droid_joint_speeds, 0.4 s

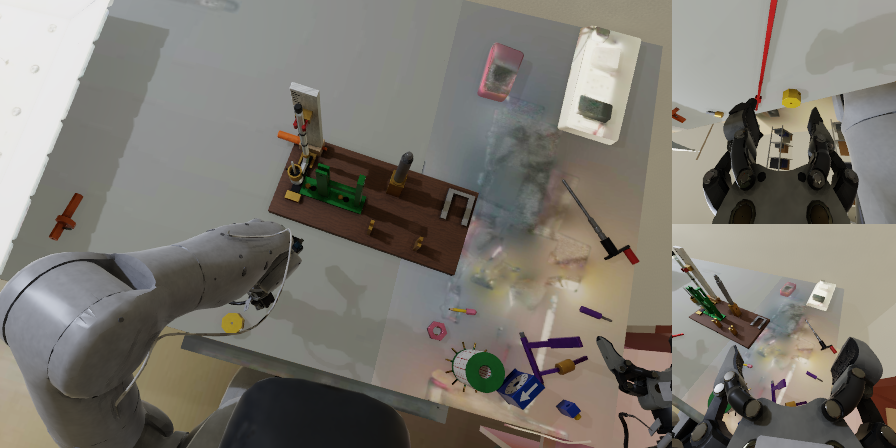R joints -92 -51 155 -122 0 -28 79, 353 -448 320, 89 37 -26, 38 -92 2, 121. L joints -64 -89 69 -120 -71 7 -46, 254 193 98, -23 22 -95, -50 -86 -8, 66. Camera 242 4 1031, 21 6 -98, 26 -97 0

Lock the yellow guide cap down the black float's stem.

[0.00, 0.00, 0.00, 0.00, 0.00, 0.00, 0.00, 0.00, 0.22, -0.06, -0.03, 0.07, 0.08, -0.07, -0.20, 0.46]
